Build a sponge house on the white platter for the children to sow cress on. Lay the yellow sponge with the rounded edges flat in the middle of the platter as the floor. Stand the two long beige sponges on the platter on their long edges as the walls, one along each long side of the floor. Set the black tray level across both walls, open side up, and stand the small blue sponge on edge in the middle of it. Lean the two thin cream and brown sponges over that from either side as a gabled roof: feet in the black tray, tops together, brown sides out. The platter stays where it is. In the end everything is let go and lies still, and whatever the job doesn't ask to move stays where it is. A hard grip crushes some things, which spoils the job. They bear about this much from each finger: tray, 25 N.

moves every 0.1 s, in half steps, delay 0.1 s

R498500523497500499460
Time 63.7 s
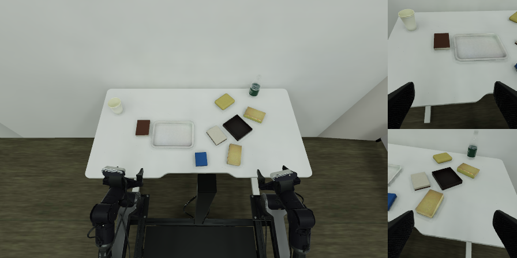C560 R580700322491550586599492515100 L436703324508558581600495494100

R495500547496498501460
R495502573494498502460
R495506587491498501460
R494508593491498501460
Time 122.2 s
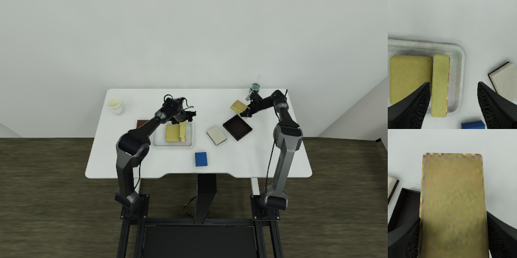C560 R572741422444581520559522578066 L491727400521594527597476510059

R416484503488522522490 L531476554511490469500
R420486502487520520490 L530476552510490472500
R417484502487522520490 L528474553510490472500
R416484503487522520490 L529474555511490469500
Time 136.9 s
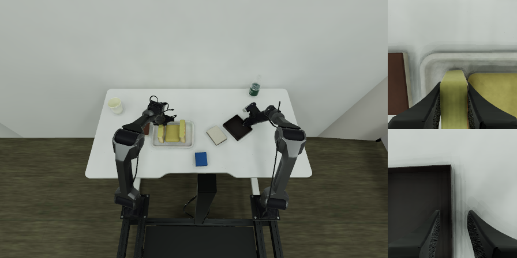C560 R577754413464588531578510561034 L457747405497598520600502502026

R494498502 L508504497
L506504498
L506502498
L506502498
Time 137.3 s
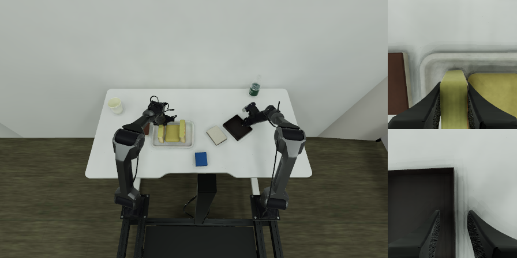C560 R576754413464588531578510562034 L457747405497598520600503502026

L504502499
L504502499
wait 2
R500500500500500500471
R500500500500500500471
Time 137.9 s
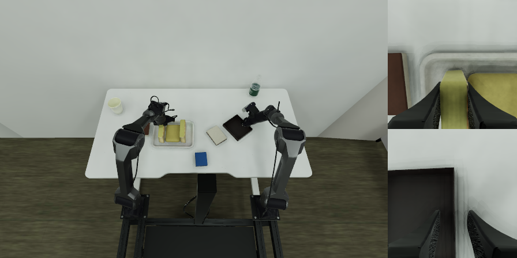C560 R576754413464588531578510562027 L457747405497598520600503502026

R500500500500500500486
hold
hold
hold
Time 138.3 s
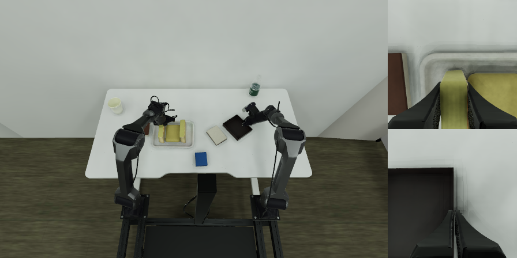C560 R576754413464588531578510562003 L457747405497598520600503502026

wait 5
L500500500500500500540
L500500500500500500540
L497500499500500500540
L491490504503502501540
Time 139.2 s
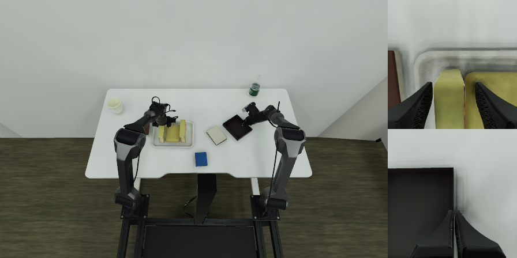C560 R576754413464588531578510562003 L459749404498598518600502502061

L490486507503502501532
L491488504503500501517
L492488503
L493490504
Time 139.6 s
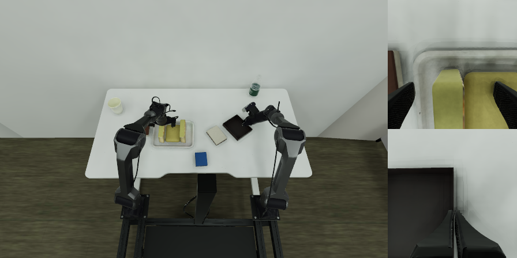C560 R576754413464588531578510562003 L459748404498598519600502501099

L494494502
L496498501
R500476500 L499482498
R501452502 L498466497
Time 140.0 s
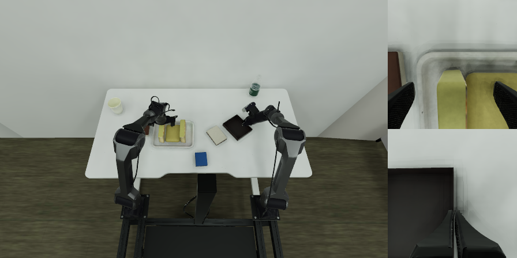C560 R576754413464588531578510562003 L458747405498598520600502502099

R496436501 L497444492
R491426504501500497500 L499428488
R465430502499506496500 L498434487501496497500
R443438501498510497500 L496448483501492494500
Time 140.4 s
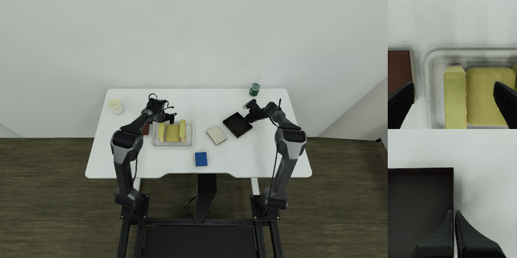C560 R575747413464588531579511560003 L457739403497598520600502502099

R442450500498510497500 L498464487500492493500
R437456499496512498500 L495474482500488493500
R435460500498514497500 L491480475499484491500
R428458500498516497500 L487480470499480488500
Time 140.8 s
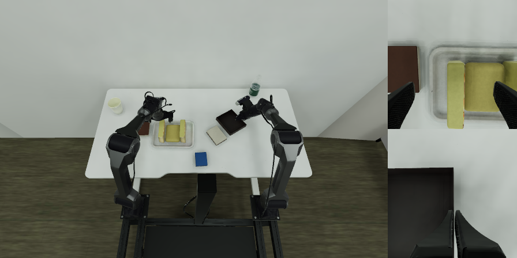C560 R564741413467589530582512556003 L457732401500598522600499505099

R451466501499510496500 L493488478499484491500
R451466501501512497500 L494490480501484490500
R442466500501512497500 L492490481501482490500
R432462499501516497500 L490488478501480487500
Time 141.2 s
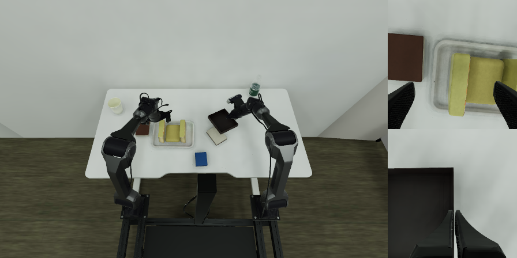C560 R552738412470591530586512550003 L455729398502598522599495514099

R450466500502510496500 L494490487502484489500
R450468497502512496500 L494492487503484491500
R445468496502514496500 L493492483503484491500
R433466496501518497500 L491490479504480488500
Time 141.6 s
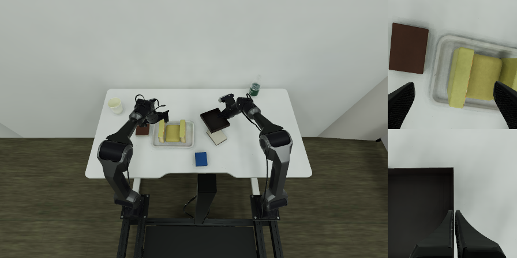C560 R542735411473591530589512544003 L453727394505597524597490522099

R450472497503512498500 L494492487502486489500
R449478495503512498500 L494492487502484489500
R443482494502514496500 L495492484502484489500
R433478494502520496500 L491490479504480488500
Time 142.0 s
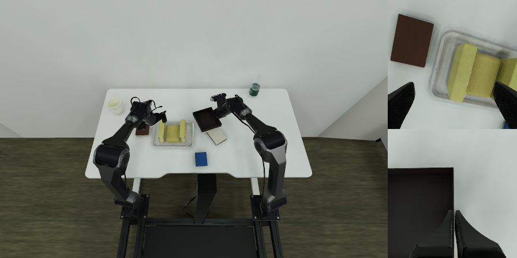C560 R531732409476591532592511538003 L451725391508596526594484529099

R451482494501514497500 L496494486503484491500
R451486492502514496500 L494494487503484491500
R444486491502514496500 L493494486502484489500
R434484491505520497500 L490492481504480488500
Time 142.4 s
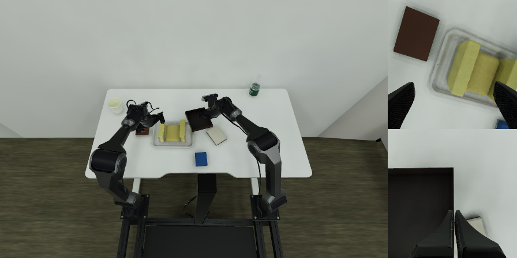C560 R520730407479592534595510531003 L449723388510595528591479536099

R452486493503514498500 L496494486503486491500
R453486490505514497500 L496494486503484491500
R446486488505516497500 L493492486502482489500
R436486487508522497500 L490492481504480488500
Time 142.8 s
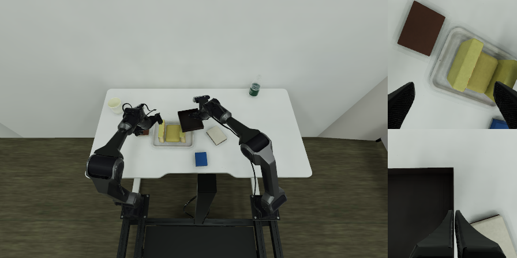C560 R509729404482592536597509523003 L448722385512594531587475543099

R425484478508522497500 L490492481504480488500
R427484474511522498500 L491492479504478488500
R436484475511522498500 L492492481504480488500
R460486486508518497500 L494494487502484489500
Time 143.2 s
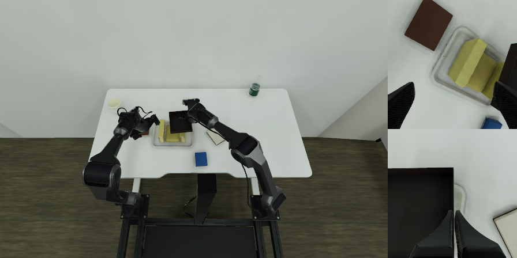C560 R495728399487591540599508513003 L445720381514593534580469551099

R469490489508516497500 L494494487502484489500
R474494493508514497500 L493494486502484489500
R478494495509514499500 L493494486503484491500
R479494494509512499500 L494496487503486491500
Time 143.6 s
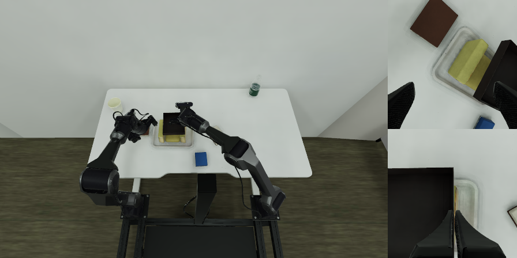C560 R488729396491590543600507506003 L444719378516592537574464557099

R487490499507508500500 L497498492503490493500
R495494503506506498500 L498498494503490493500
R502500506506504498500 L497498492503488493500
R503504508506504498500 L496498491502488492500
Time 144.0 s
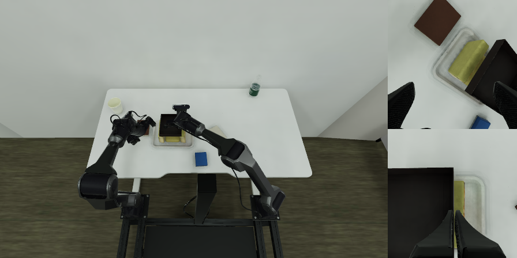C560 R485730394492589544600507503003 L443718376516590539570461560099

R502506506506504498500 L496498491502486492500
R497508507506504498500 L496496491502488492500
R498508508506502498500 L496498493502488492500
R499504510 L498500497501492494500
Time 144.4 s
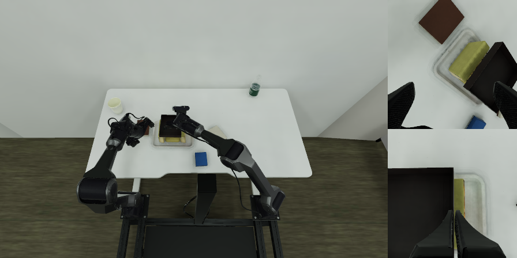C560 R485732393494589544600506501003 L442717374517589541565458563099

R502496511506500501500 L500500500501494497500
R502492511506500501500
R502492511506502501500
R502488511506502501500
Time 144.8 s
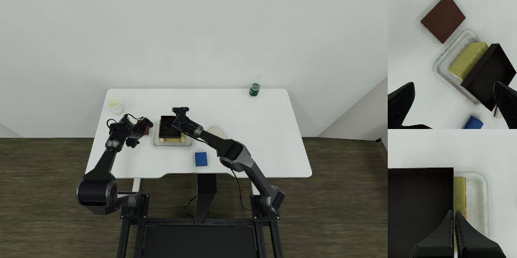C560 R484734393494589544600506501003 L441717374517589542563457565099

R502488511506502501500
R502488511
R503490508
R502492506
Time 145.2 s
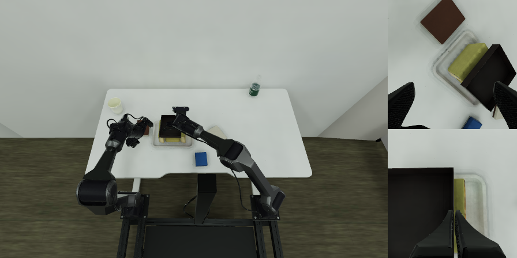C560 R484733394494589545600506501003 L441717374517589543562457566099

R499492503
R500494500
R500494500
R500494500
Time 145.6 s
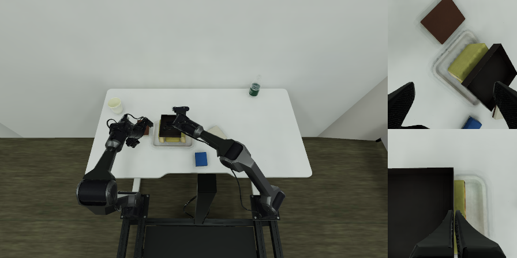C560 R484733394494589546600506501003 L441717374517589543562457566099

hold
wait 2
R504504502501498497500
R506508506
R507510507
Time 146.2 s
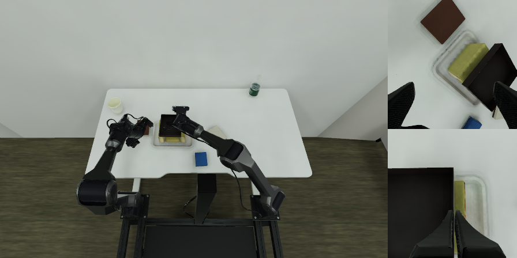C560 R484732394494588547600507501003 L441717374517589543562457566099

R506516506
R508522504
R507520503
R504520502
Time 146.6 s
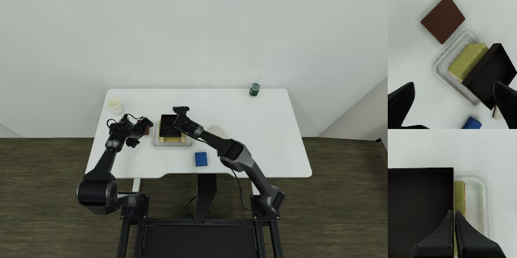C560 R485734395494588547600506501003 L441717374517589543562457566099

R504522502
R504522502
R506520501
R506514501
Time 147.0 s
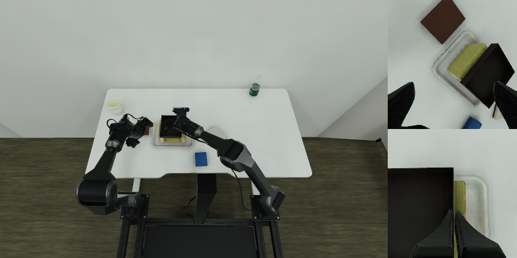C560 R485735395493588547600506502003 L441717374517589543562457566099

R506512501
R506510501
R506510501
R504510502
R503508501
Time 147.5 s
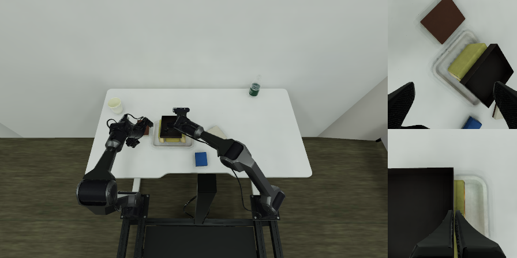C560 R485736395494588547600506502003 L441717374517589543562457566099

R500506500
R500506500
R500504500
hold
hold
